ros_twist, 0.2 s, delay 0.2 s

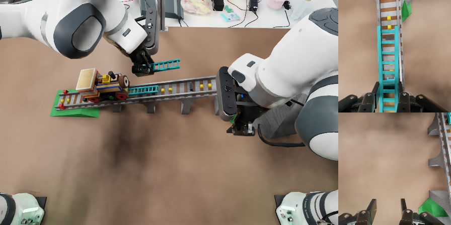R 229 -195 325, 1 13 -99, 100 -2 0, 42. L 433 42 320, 11 -37 -92, -99 4 -13, 31. Camera -1 -5 847, 45 -3 -89, 0 -100 3

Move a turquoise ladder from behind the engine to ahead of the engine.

right_twist: {linear: {x: 0.000, y: 0.000, z: 0.000}, angular: {x: 0.00, y: 0.00, z: 0.00}}
right_gripper: {position: 0.042}
left_twist: {linear: {x: 0.003, y: -0.047, z: -0.115}, angular: {x: 0.09, y: 0.08, z: 0.01}}
left_gripper: {position: 0.000}
